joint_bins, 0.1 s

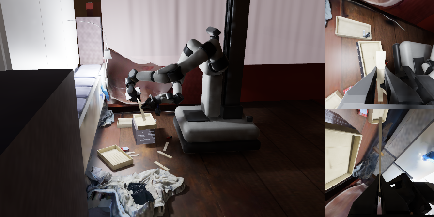R joints -29 33 -88 -110 -112 70 -66, 433 -41 253, 90 -11 -43, 42 53 74, 2. L joints -58 9 -57 -66 17 39 -79, 455 -90 285, -42 -52 -75, -89 10 44, 17. Camera 514 1790 913, -11 -93 -34, -99 12 0

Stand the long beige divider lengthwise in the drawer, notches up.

128 128 128 128 128 128 128 0 128 129 128 125 130 131 131 35
